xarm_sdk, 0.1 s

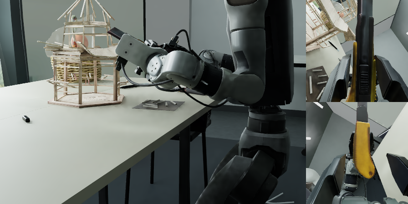R 219 27 134, 27 93 25, 50 8 -86, 59. L 248 94 160, 62 -75 23, -50 -15 85, 33. Camera -128 922 199, 38 -91 -18, -92 -39 0
right.set_servo_cartesian([219.1, 26.6, 133.8, -74.1, -26.3, -23.4])
right.set_gripper_position(604)
left.set_servo_cartesian([247.9, 93.8, 160.2, 74.8, -27.7, 47.0])
left.set_gripper_position(338)

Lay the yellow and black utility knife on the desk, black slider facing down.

right.set_servo_cartesian([214.1, 33.9, 140.5, -72.4, -26.4, -22.6])
right.set_gripper_position(616)
left.set_servo_cartesian([245.5, 86.8, 165.3, 73.1, -27.2, 46.4])
left.set_gripper_position(0)
